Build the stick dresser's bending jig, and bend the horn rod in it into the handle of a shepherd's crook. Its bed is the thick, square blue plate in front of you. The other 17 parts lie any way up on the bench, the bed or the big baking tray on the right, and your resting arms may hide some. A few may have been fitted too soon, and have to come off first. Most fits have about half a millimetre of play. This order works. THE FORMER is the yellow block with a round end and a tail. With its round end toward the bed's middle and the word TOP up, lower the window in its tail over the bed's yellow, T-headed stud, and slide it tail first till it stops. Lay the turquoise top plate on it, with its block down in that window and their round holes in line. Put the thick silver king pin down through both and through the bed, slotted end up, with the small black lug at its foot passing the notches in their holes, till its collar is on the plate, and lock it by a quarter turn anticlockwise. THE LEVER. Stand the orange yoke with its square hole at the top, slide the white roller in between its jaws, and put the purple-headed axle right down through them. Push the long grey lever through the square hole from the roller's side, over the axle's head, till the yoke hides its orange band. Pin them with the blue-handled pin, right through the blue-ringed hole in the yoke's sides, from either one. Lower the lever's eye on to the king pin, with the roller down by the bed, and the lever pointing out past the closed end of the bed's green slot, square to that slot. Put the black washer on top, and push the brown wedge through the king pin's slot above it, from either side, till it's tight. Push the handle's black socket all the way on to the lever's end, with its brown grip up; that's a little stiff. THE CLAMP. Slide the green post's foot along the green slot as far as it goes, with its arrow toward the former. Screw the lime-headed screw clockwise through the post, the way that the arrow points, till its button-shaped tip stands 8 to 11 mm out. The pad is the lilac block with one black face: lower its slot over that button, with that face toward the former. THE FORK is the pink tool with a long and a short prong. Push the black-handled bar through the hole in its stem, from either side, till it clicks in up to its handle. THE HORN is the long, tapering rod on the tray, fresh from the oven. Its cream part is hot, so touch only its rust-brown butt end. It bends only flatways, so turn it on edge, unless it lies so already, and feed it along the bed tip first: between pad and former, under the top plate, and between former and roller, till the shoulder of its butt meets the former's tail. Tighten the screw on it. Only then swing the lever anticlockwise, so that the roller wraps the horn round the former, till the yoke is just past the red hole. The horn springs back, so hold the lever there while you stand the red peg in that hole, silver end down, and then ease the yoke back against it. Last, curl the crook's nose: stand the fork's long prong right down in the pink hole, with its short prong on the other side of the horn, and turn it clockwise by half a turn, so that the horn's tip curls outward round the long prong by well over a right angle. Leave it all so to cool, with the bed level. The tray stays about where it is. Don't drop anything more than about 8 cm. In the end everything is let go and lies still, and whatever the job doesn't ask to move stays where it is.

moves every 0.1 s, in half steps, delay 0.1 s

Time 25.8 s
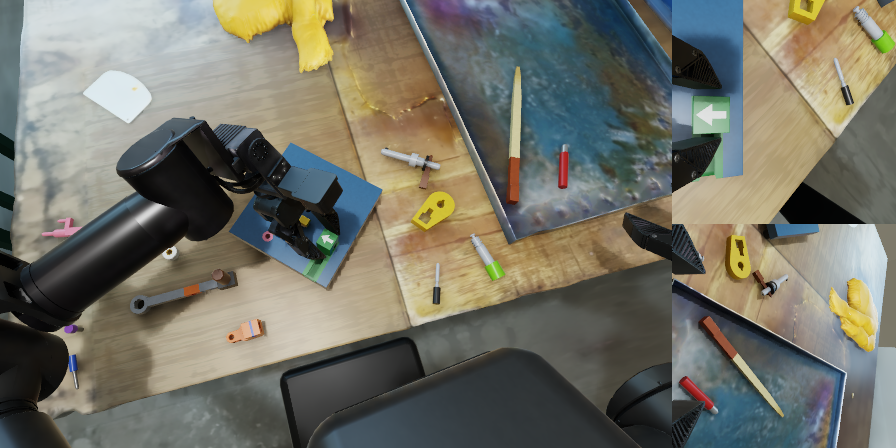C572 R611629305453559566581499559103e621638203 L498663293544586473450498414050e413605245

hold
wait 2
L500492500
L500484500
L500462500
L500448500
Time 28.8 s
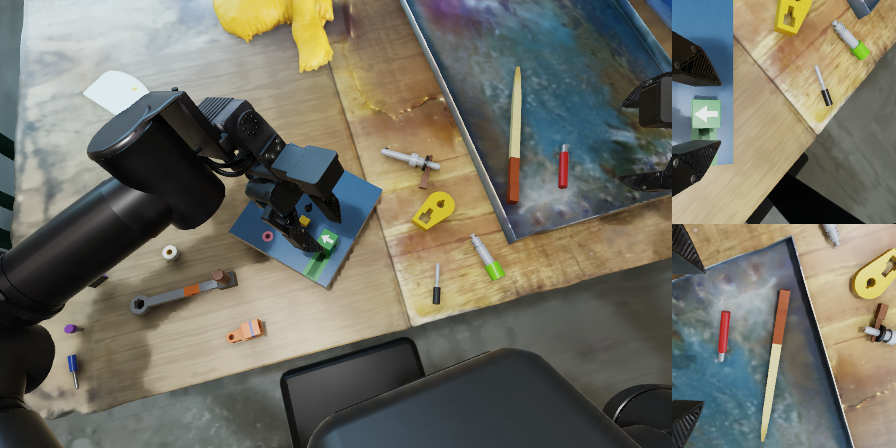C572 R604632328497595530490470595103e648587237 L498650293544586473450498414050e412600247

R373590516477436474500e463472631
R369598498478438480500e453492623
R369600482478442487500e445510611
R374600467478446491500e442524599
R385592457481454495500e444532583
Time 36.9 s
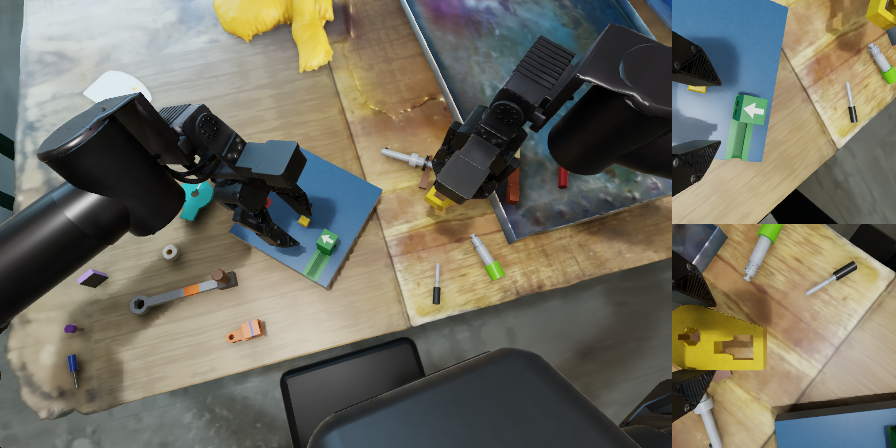C572 R552649317500600501421500561056e629584278 L479652298546587484475496403050e403589235

L318492532506426499500e439436381
L316486521507422496500e450452369
L331484512509424490500e463472370
L354486503509430486500e475492379
L384492496510440484500e486506394
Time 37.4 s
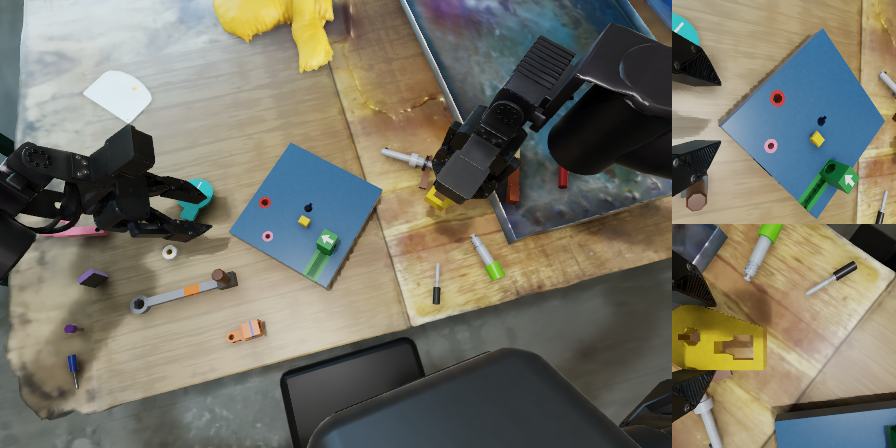C572 R552649317500600501421500561056e629584278 L438651303551584521539500408050e392579209

L417496493508454485500e494512421
L452496493504472491500e497510452
L482496498503490497500e499504479
L498496500
hold
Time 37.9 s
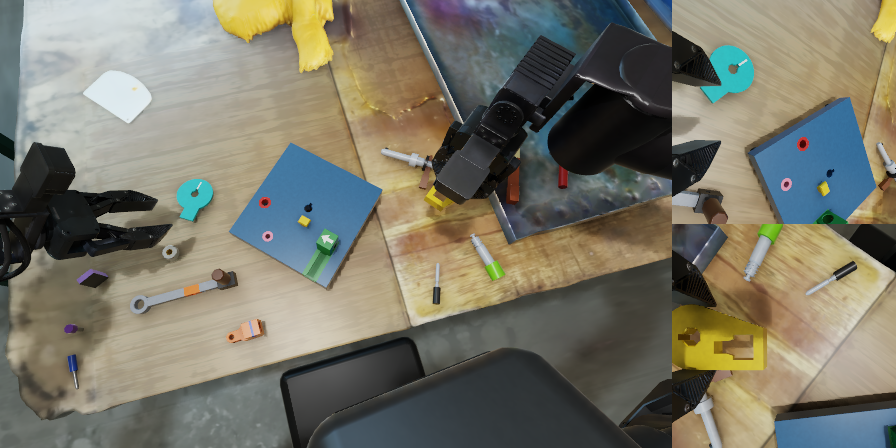C572 R552649317500600501421500561056e629584278 L427651302550579535558499418050e390581196

hold
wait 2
R496502501501498502490e500502498
R482506508503494507490e500506502
R461514516505490514490e495512505
R439520523507484522490e492518508
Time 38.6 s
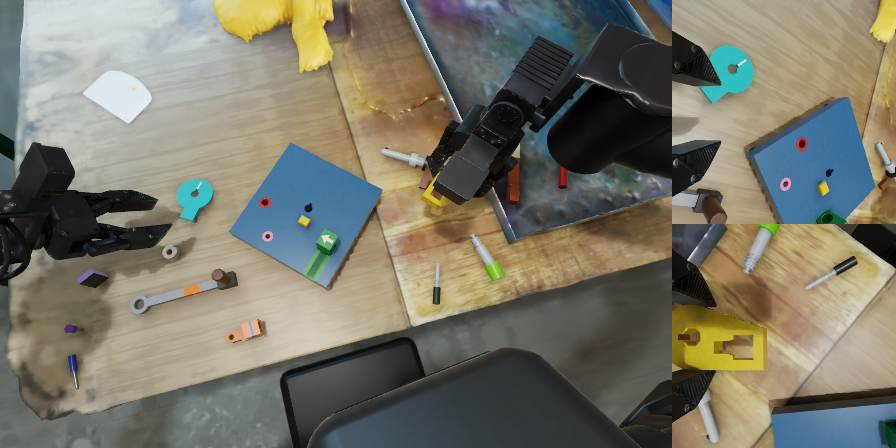C572 R548650319495600503418494558056e628586278 L427651302550579535558499418050e390581196

R421522523507480530490e490524508
R407520519508480537490e486532509
R394518512506478543490e483538510
R384512504505476548490e481544510
R382502493502476552490e480548508
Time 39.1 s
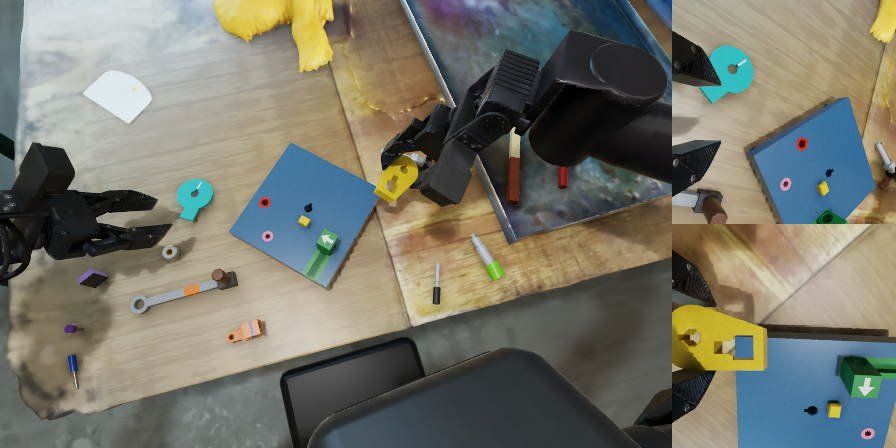C572 R522653323458591506417459538056e625593280 L427651302550579535558500418050e390581196

R383490481499478557490e480552506
R391478473496480561490e482554500
R405466468492482562490e481556495
R422456465489486563490e481556492
R441446464487490563490e484556488
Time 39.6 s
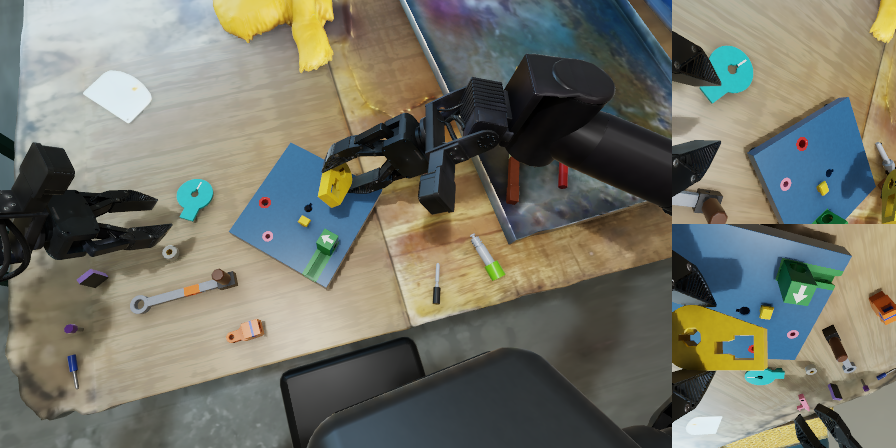C572 R494643316416553493447420527056e620606280 L427651302550579535558500418050e390581196

R461444464486492558490e487554485
R478442470485494556490e488550483
R493446476484496550490e488544483
R506454483486498542490e491538484
R511462488488500534490e493532484
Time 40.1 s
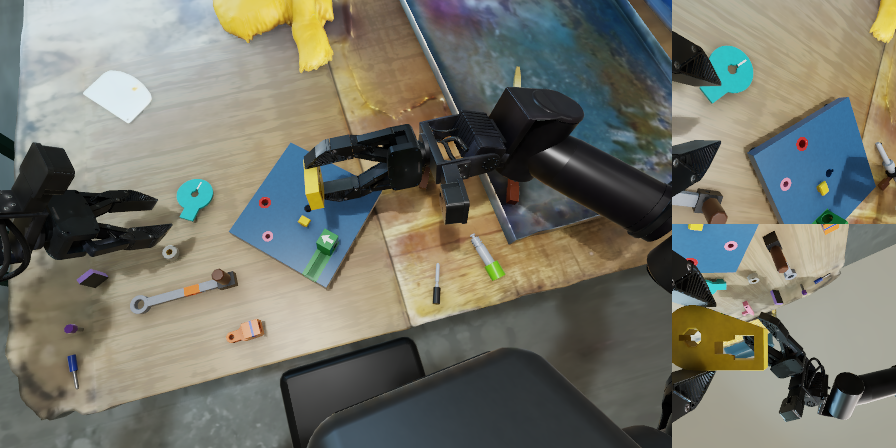C572 R489626309402506484488407535056e617616277 L427651302550579535558500418050e390581196

R512474493490500524490e495524486
R507486496494500515490e496514493
R502496499497500505490e499506498
hold
hold
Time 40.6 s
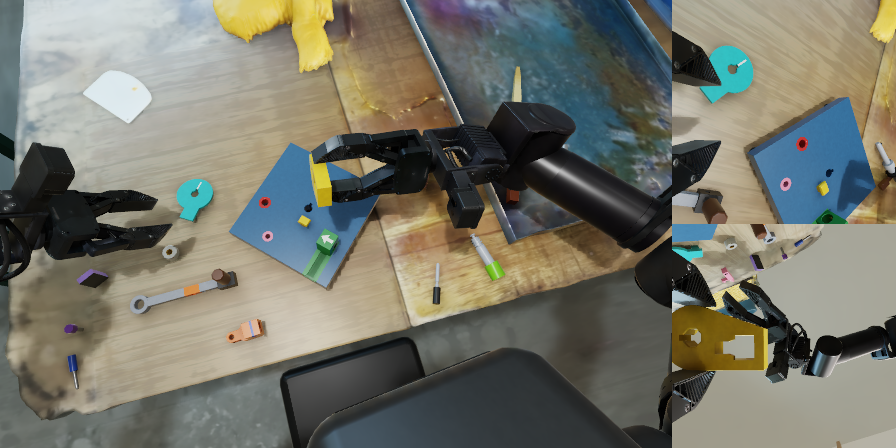C572 R491622308402494484499408539056e616620275 L427651302550579535558500418050e390581196

hold
hold
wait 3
L500500500500500500540
L500500500500500500540
L500500500500500500540
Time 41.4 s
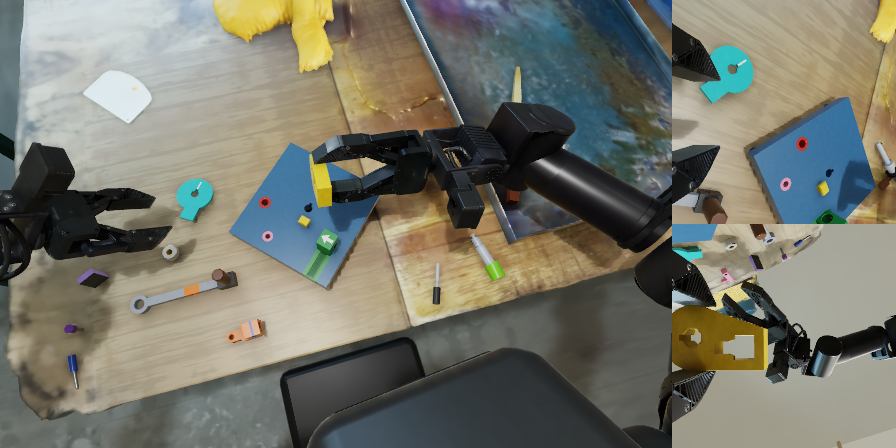C572 R491622308402494484499408539056e616620275 L427651302550579535558500418078e390581196

L500500500500500500525
L500500500500500500513
L500500500500500500506
hold
hold
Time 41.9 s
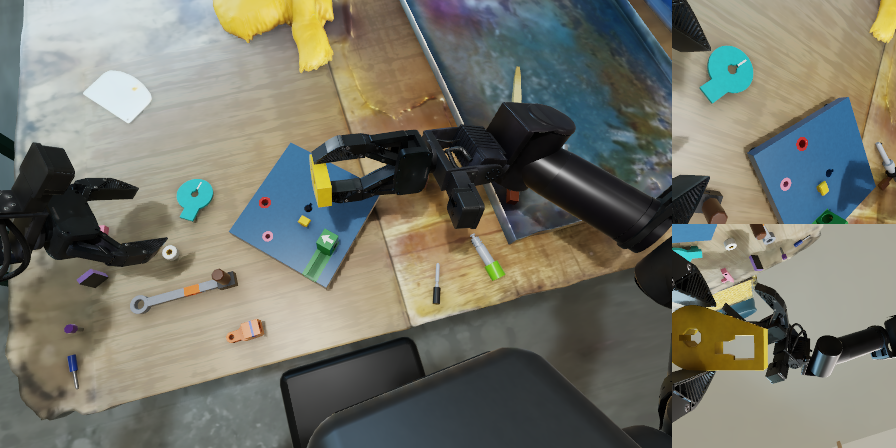C572 R491622308402494484499408539056e616620275 L427651302550579535558500418103e390581196

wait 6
L496500499e500500498
L485498494500494500500e501502488
L468496486499488498500e500508473
L455492481499484494500e501514461
L450492476500480492500e503522453
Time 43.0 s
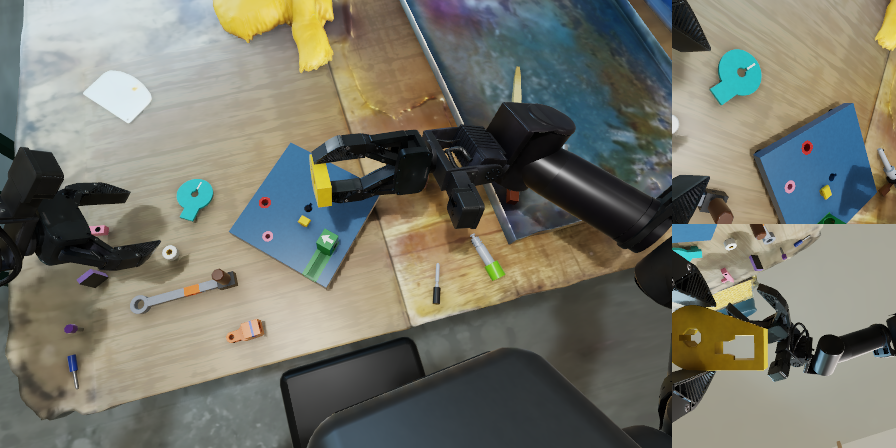C572 R491622308402494484499408539056e616620275 L422650300550578538563498422103e391583191

L449494472499478487500e506530448
L461500466498478481500e511542445
L472502471501476478500e515560446
L491490486506478473500e519578453
L517488496508484467500e524588469
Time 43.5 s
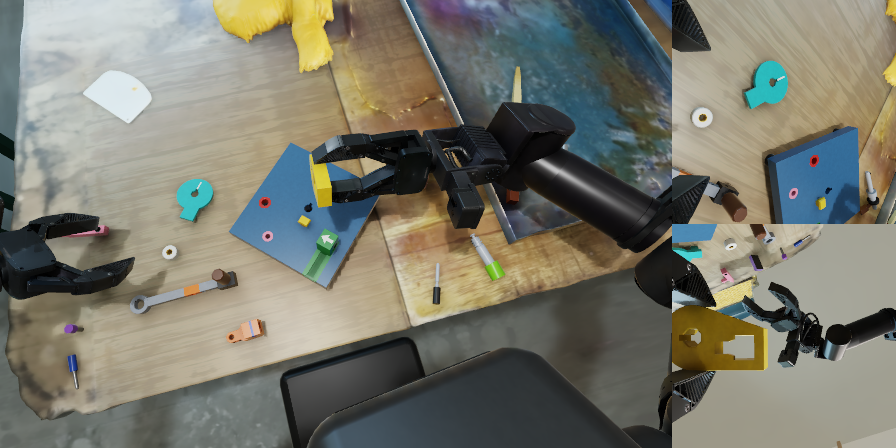C572 R491622308402494484499408539056e616620275 L414651291554570546575485436103e393595181

L543492508509490461500e526594486
L569488522511496460500e532600503
L593480534512502458500e535604525
L617466546512510458500e539602546
L634450552514516458500e540594565
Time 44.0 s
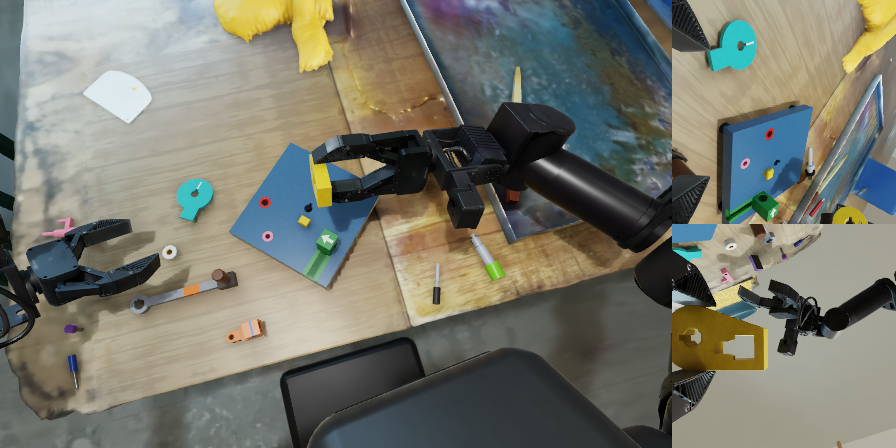C572 R491622308402494484499408539056e616620275 L433650295574545550566463435103e401617182

L645434554517522463500e541582579
L653422548516528467500e540568592
L653414540515532471500e541554598
L643410529516534475500e539538597
L631412518515532481500e536526593
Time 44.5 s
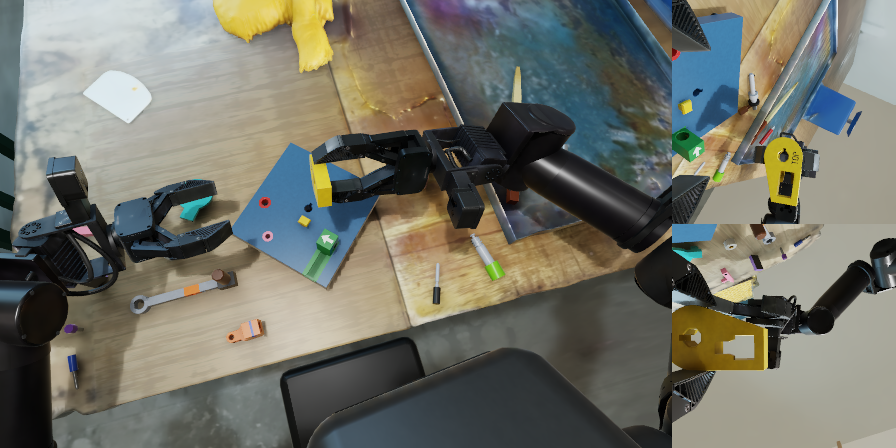C572 R491622308402494484499408539056e616620275 L470633305593516533536456418103e411633201

L613422510513528487500e532514581
L592434501512524491500e527508568
L569450496508518494500e521502550
L540470497505512497500e511500531
L516486500e505498514
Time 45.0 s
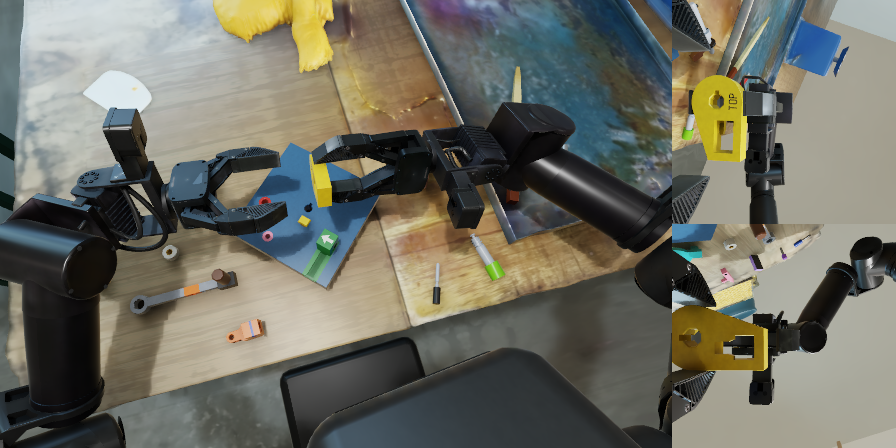C572 R491622308402494484499408539056e616620275 L490619305599507516517461410103e417637216

L501498502
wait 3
L506502501
L512502501
L516504500
L516504500502500499500
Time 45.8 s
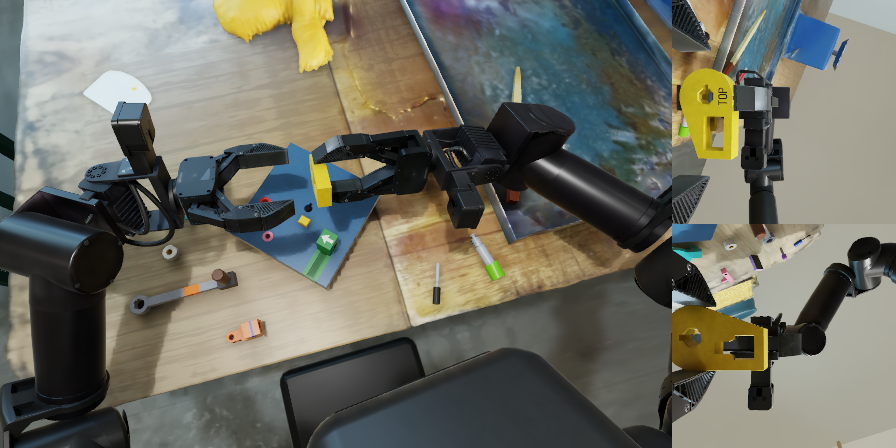C572 R491622308402494484499408539056e616620275 L492619306599507515517461409103e418637218

L510504500
L510504500
L512504501
L512504501
L510502500
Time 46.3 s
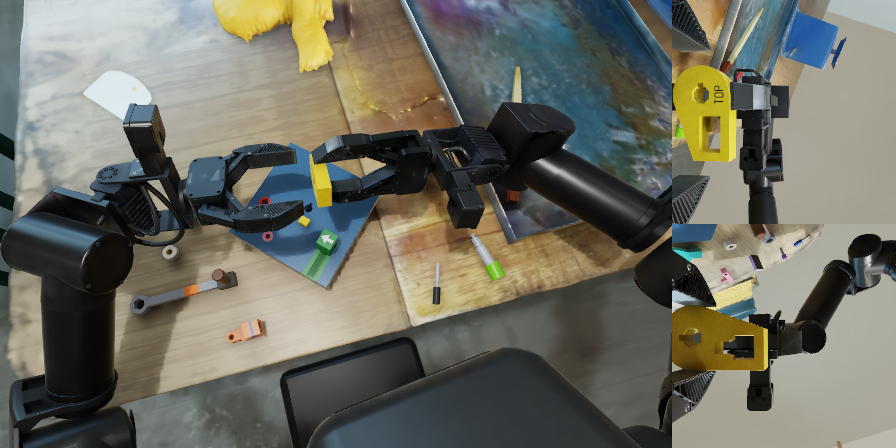C572 R491622308402494484499408539056e616620275 L495620306599506515516462409103e419638218

L510502500
L510502500
L510502500
L508502502
L508500502
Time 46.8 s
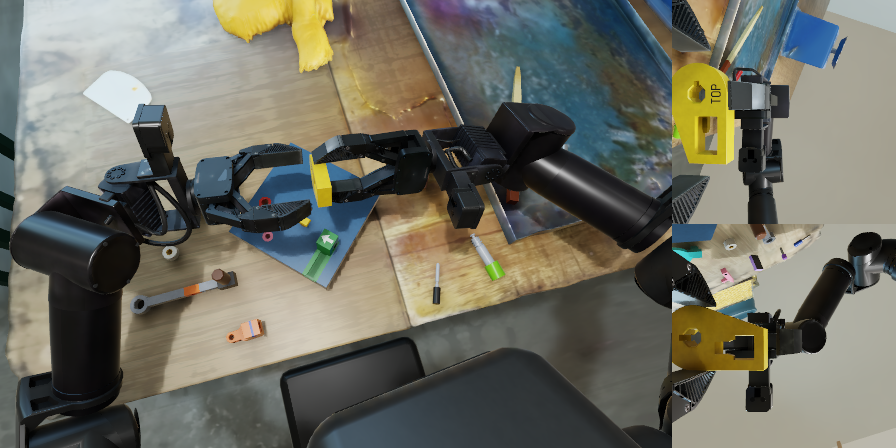C572 R491622308402494484499408539056e616620275 L497620306599506515516462409103e420639219

L508500502
L506500501
L506500501
L506500501
L504500501
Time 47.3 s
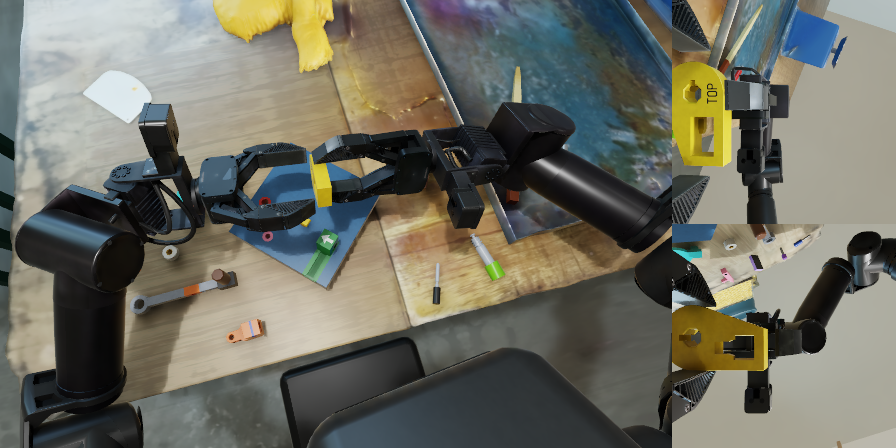C572 R491622308402494484499408539056e616620275 L499620306599506515516462409103e421639219

L504502499
L506502501
L506502501
L506500501
L506500501
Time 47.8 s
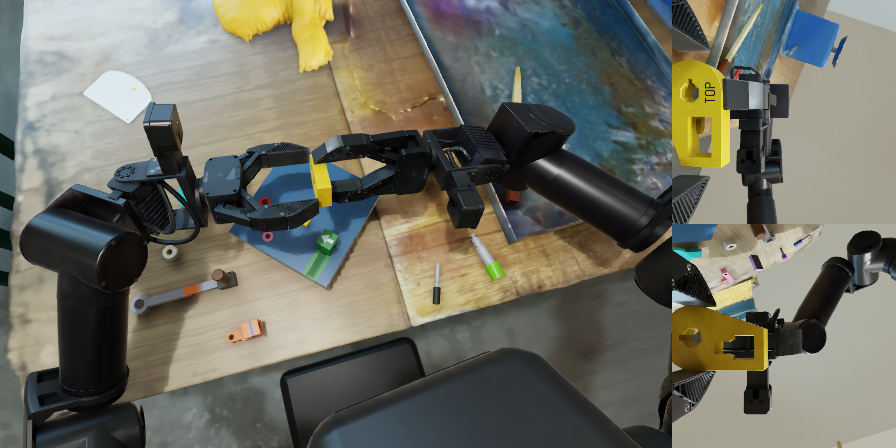C572 R491622308402494484499408539056e616620275 L500620307599506515516462409103e422639220

L506500501
L506500499
L504500501
hold
hold
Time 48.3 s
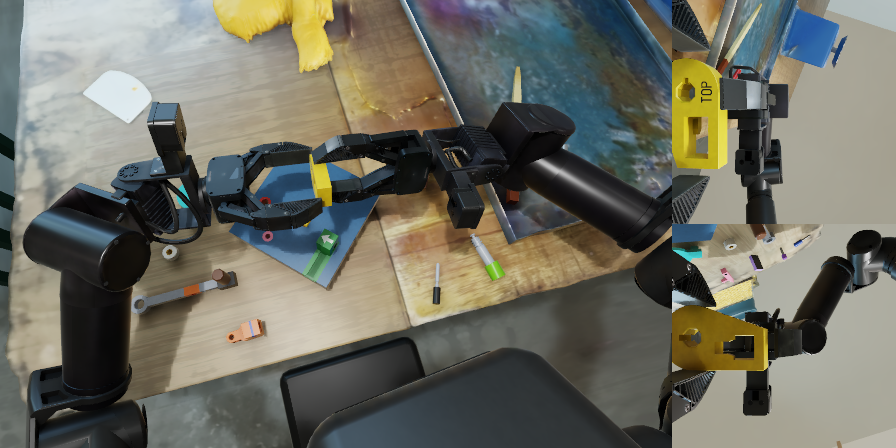C572 R491622308402494484499408539056e616620275 L501620307599506515516462409103e422639220

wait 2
L500502500500500500460
L500502500500500500460
L500500500500500500460
L500500500500500500460
L500500500500500500460
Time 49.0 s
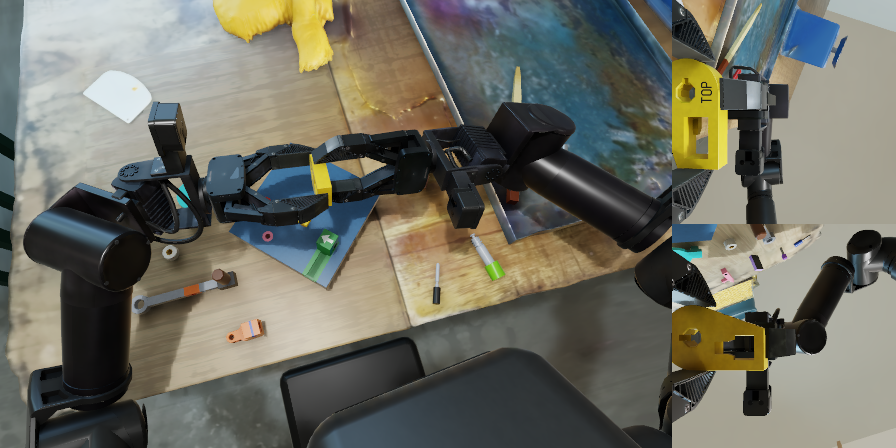C572 R491622308402494484499408539056e616620275 L501620307599506515516462409089e422639220

L500500500500500500460
hold
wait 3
R500500500500500500522
R500500500500500500522
R500500500500500500520
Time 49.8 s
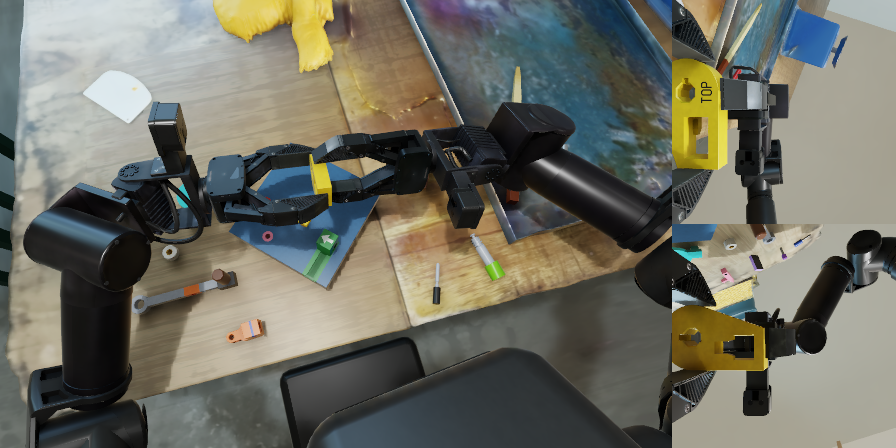C572 R491622308402494484499408539068e616620275 L501620307599506515516462409089e422639220

R502502500500500500509
hold
hold
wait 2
R508500502
R514500503
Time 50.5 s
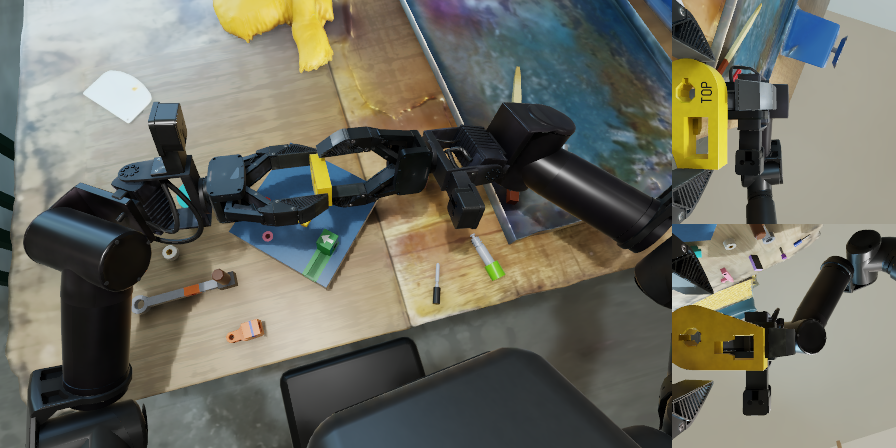C572 R491622308402494483499408539077e617620275 L501620307599506515516462409089e422639220

R511500505
R511502505
R514500503
R515500506
R514500503
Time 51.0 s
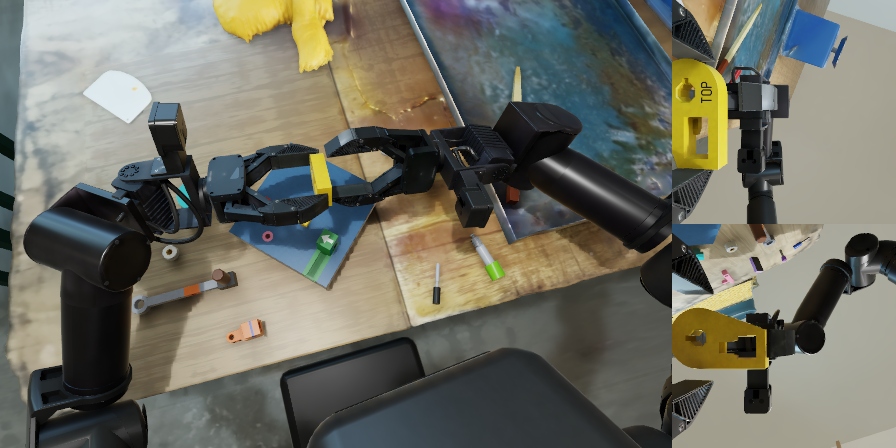C572 R494623308402494483499408539077e618619274 L501620307599506515516462409089e422639220

R512500503
R509500504
R509500504
R509500504
R505498503
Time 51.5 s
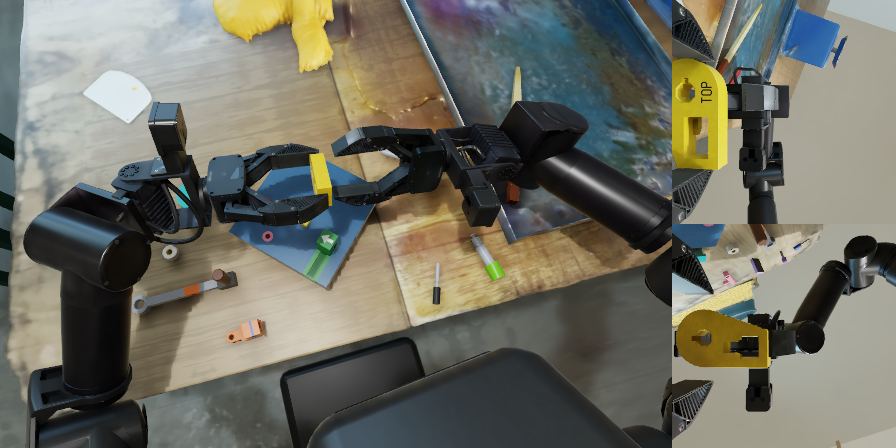C572 R496623309402494483499408539077e619619274 L501620307599506515516462409089e422639220

R508486502
R512476503
R508480502
R502490500
hold
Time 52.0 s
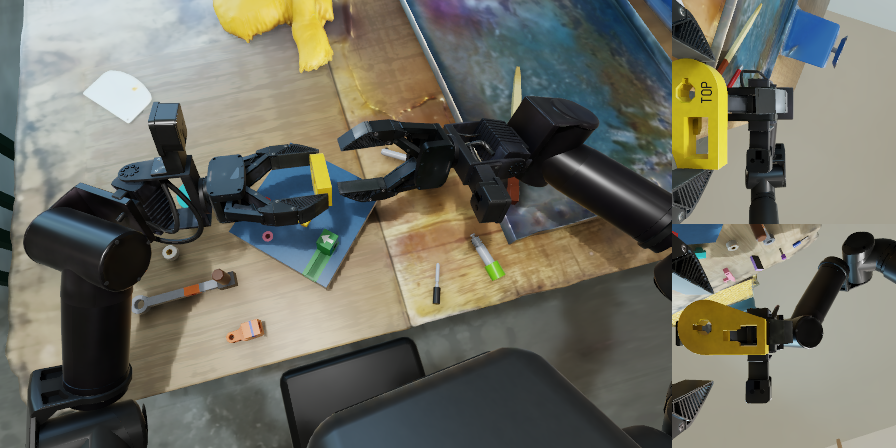C572 R498620309402494484499408540077e621617273 L501620307599506515516462409089e422639220

hold
hold
R515510514502504492500e511492496
R559538549504514474500e537470484
R618566585507524454500e565444468
R669576603508532440500e578422455
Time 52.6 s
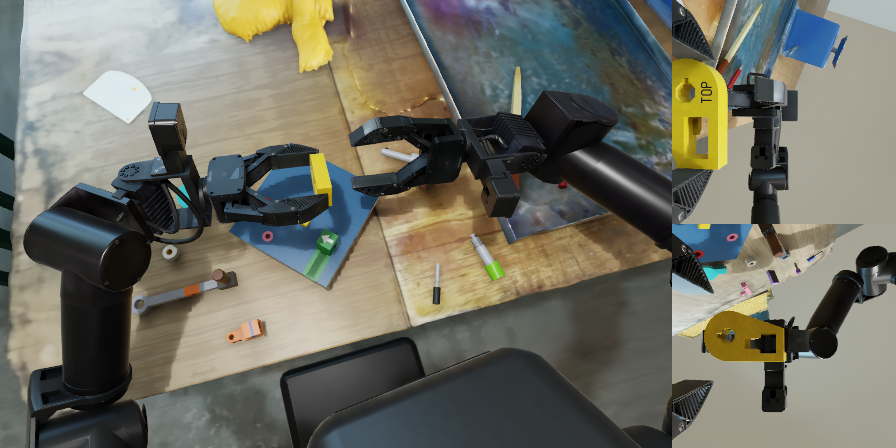C572 R509627317401512492486409538077e627611270 L501620307599506515516462409089e422639220

R691566598506534438500e576414448
R676544574502528447500e558420452
R618522540502518466500e534446469
R551506518501508486500e514476485
R510502500
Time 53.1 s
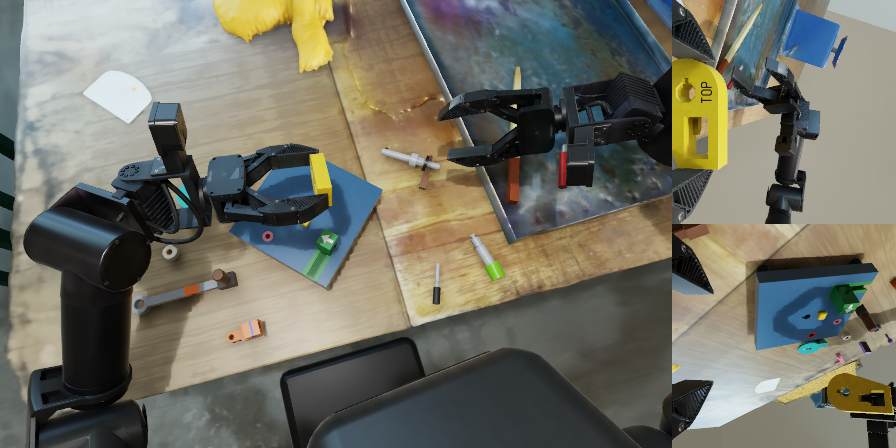C572 R544637333413548512460418541077e640596261 L501620307599506515516462409089e422639220

hold
hold
hold
L504500499e500500502
L514498501505506505490e497492512
L529496499512512511490e493480529
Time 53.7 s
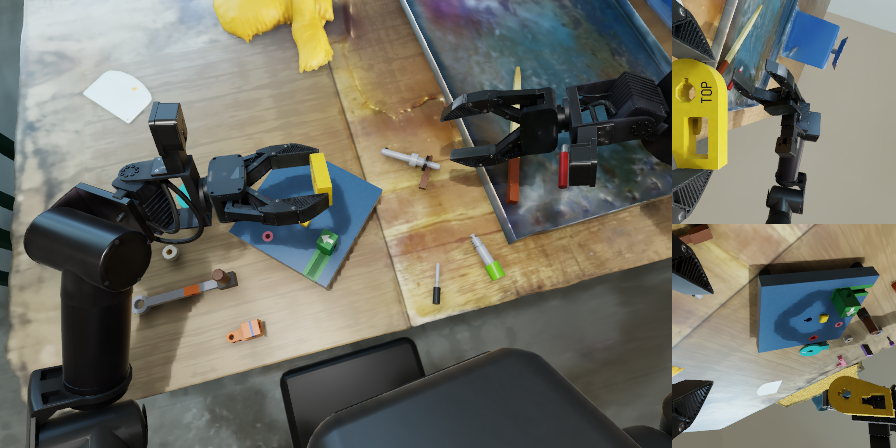C572 R544637333413548511460418541077e640596261 L502620307599507514516463408089e422638222

L539494501519518517490e490468545
L546498498521522523490e487458555
L548504497526526529490e485446562
L544510496529530533490e483434566
L531524497527530541490e481424565
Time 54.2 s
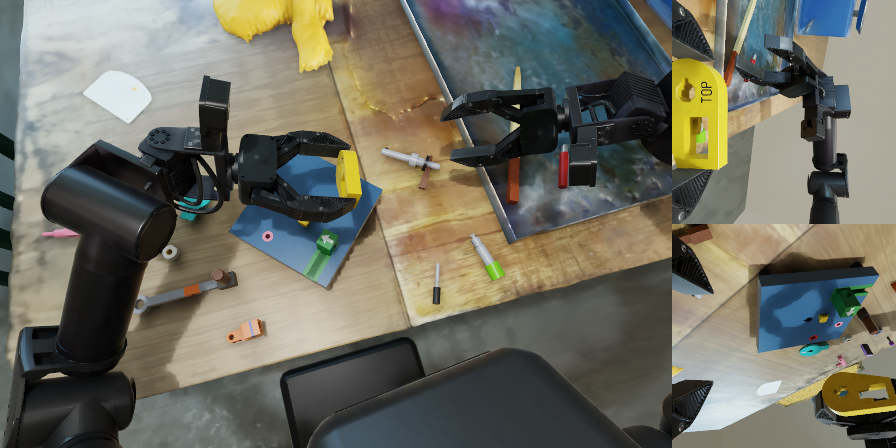C572 R544637333413548511460418541077e640596261 L513622306596527497502484401089e419628234

L515534497528530546490e482416561
L496540501530530548490e481410553
L474546506527528551490e483408545
L454548512525526553490e485408538
L439544515521522550490e485412527
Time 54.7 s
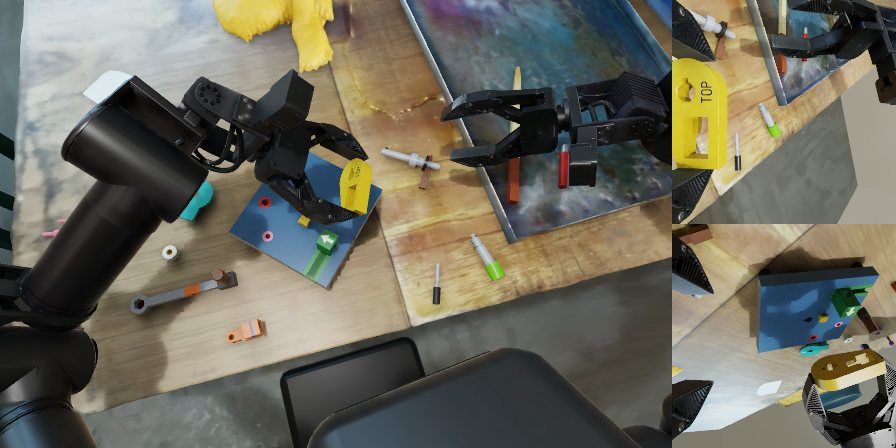C572 R544637333413548511460418541077e640596261 L511634306574566485478503402089e415608246

L426538518518518547490e487418520
L422530519515514542490e489426512
L428520518512512536490e492438506
L439512515508508527490e493454503
L461504509504504517490e496472501
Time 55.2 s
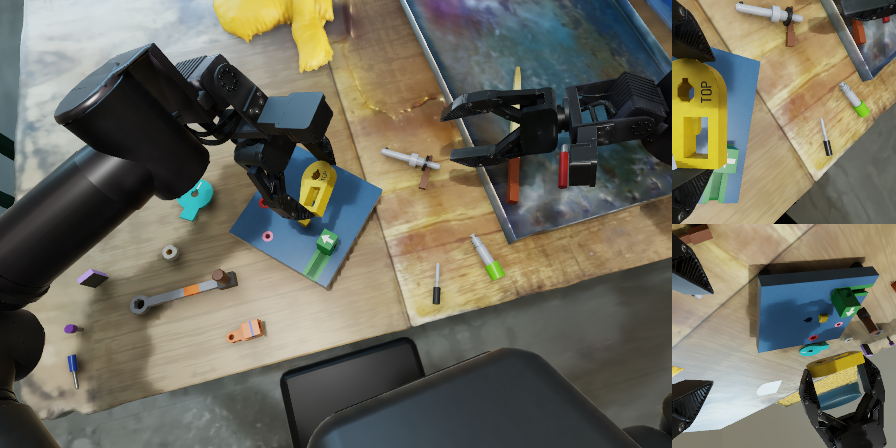C572 R544637333413548511460418541077e640596261 L494642309546588486465504407089e413593249

L483502504502500509490e498488500
L496500501
hold
hold
hold
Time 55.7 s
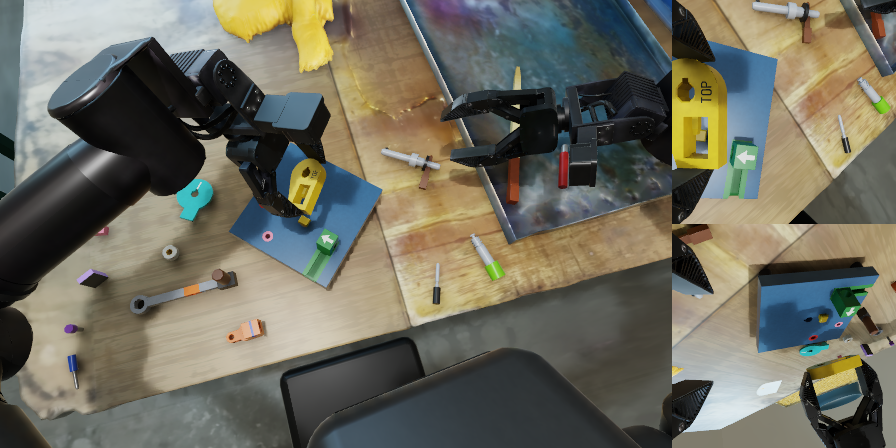C572 R544637333413548511460418541077e640596261 L492642310543589487464504407089e414589251

L502516500502502509490e506496508
L502552499506508528490e523486524
L503586495511516548490e542472541
L495594497517522557490e553462547
L483576502520522556490e552460541
L480544506516516539490e537470527
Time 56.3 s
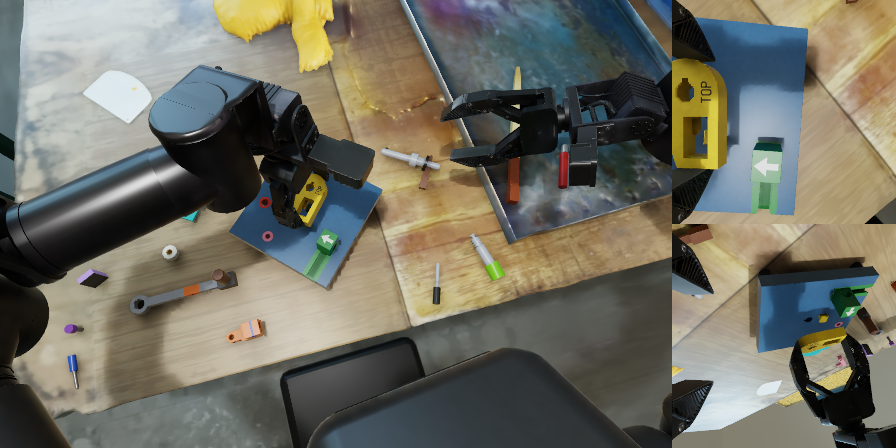C572 R544637333413548511460418541077e640596261 L489661311505600496454499411089e420585257

L493516503509508516490e516484512
hold
hold
hold
hold
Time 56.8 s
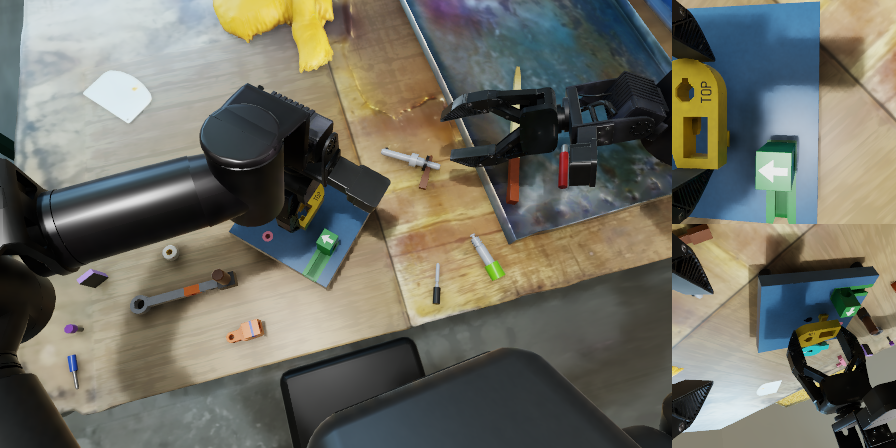C572 R544637333413548511460418541077e640596261 L488663311497600500451498413089e424582259

L502502500
L502504500
L502506500
L502506499
L502506499
L502506499
L500508498
